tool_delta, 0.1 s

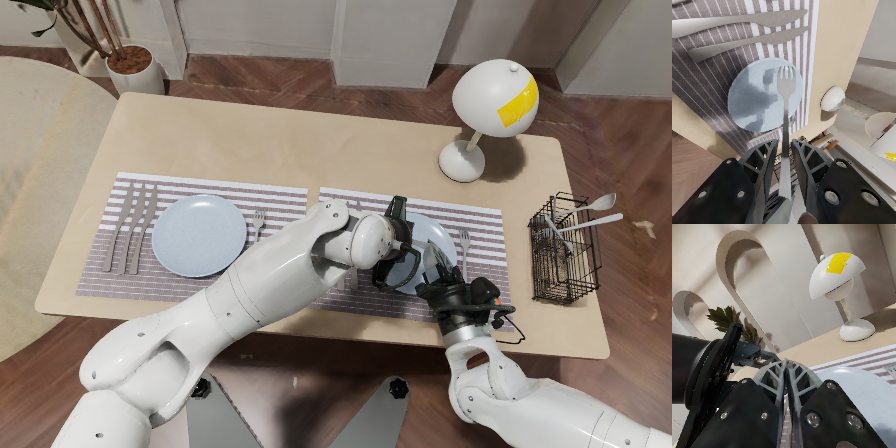R 228 663 323, -23 6 97, 83 53 16, 4. L 202 697 347, 58 73 36, 18 -55 82, 15. Camera 849, 8 88 48, 100 -9 0

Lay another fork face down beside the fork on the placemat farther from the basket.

R500500500500500500496 L500501500500500500485
